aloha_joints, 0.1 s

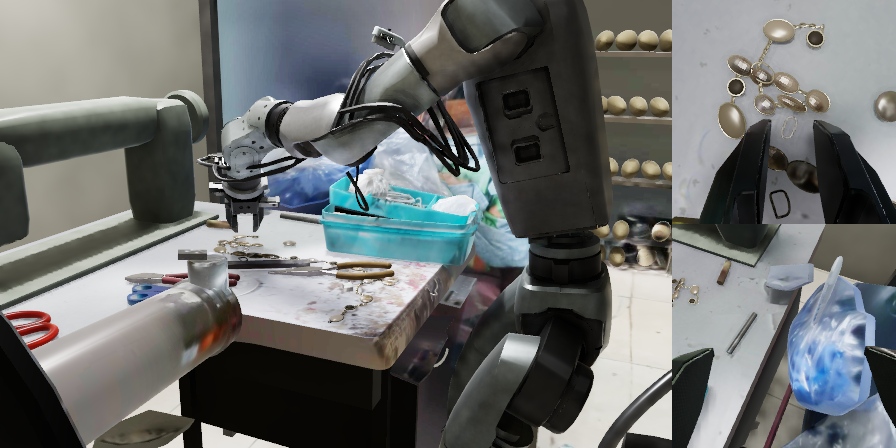R joints -31 -45 -30 -22 -11 76 80, 312 -262 219, 73 35 -59, 43 -90 -1, 82. L joints -65 21 -32 37 -5 48 -43, 381 41 40, 31 -46 -83, -82 -57 0, 22. Camera -154 808 311, 43 -86 -28, -90 -44 0
[-1.137, 0.358, -0.565, 0.652, -0.083, 0.834, -0.753, 0.27, -0.549, -0.783, -0.515, -0.389, -0.186, 1.331, 1.400, 1.00]

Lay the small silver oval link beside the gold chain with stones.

[-1.143, 0.356, -0.566, 0.667, -0.082, 0.826, -0.758, 0.27, -0.549, -0.783, -0.515, -0.389, -0.186, 1.331, 1.400, 1.00]
